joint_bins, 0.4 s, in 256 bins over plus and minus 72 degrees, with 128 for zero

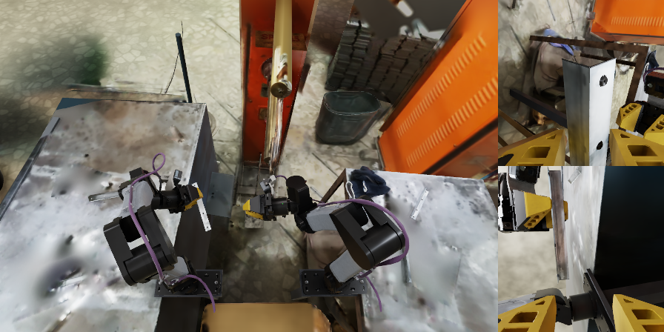R joints 28 94 23 43 -59 64, 214 43 103, 1 97 -24, 3 -24 -97, 35. L joints 27 88 48 -57 53 9, 254 213 107, 30 -74 -60, 21 -56 80, 26. Camera -81 46 921, 49 -1 -87, 0 -100 1

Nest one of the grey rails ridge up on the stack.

89 69 118 50 149 76 97 145 146 160 120 94 83 0
